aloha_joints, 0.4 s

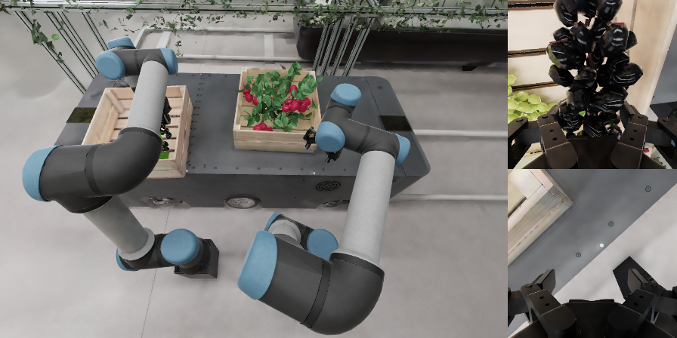R joints -205 -116 116 -89 -90 19, 331 -254 142, 0 1 -100, -69 -72 0, 85. L joints -174 -77 77 -69 -100 7, 479 389 154, -34 -21 -91, 4 -98 21, 61. Camera -151 9 832, 51 -2 -86, 0 -100 2
[-3.038, -1.343, 1.347, -1.196, -1.750, 0.130, 0.71, -3.579, -2.029, 2.019, -1.555, -1.564, 0.328, 1.00]

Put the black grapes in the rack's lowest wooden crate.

[-3.036, -1.346, 1.257, -1.112, -1.749, 0.131, 0.25, -3.579, -2.029, 2.019, -1.555, -1.564, 0.328, 1.00]
